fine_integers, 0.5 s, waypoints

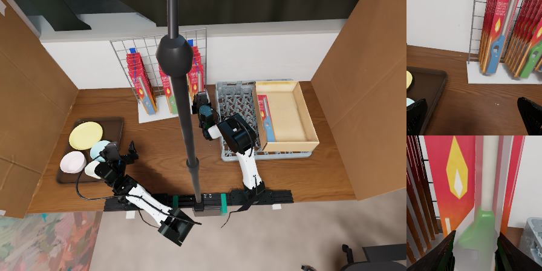R 514 -14 175, 99 17 2, 17 -99 0, 36. L 223 337 200, 99 6 -13, 7 -99 12, 91. Camera -186 -19 976, 49 -1 -87, -4 -100 -1
51402,-1415,17527,-21163,-1848,-21509,3599,22257,33714,19994,23236,2091,20397,9100

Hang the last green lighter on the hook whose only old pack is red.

54177,-869,17543,-21032,-1825,-21502,0,22258,33714,19995,23240,2065,20377,9100
